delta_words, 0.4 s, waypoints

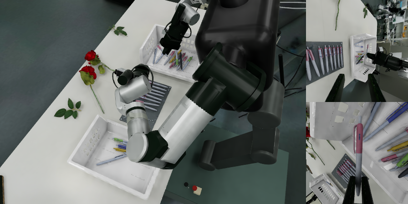R 74 870 901, -39 90 -21, 86 43 25, 10. L -42 772 658, 12 58 81, 23 -81 54, 45. Camera 1007, 0 84 55, 100 0 0

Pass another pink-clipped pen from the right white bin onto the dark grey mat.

R left 43 up 26 near 98 tipnear 6 ccw 16 tipleft 11 close 10 L right 0 tipaway 0 open 1
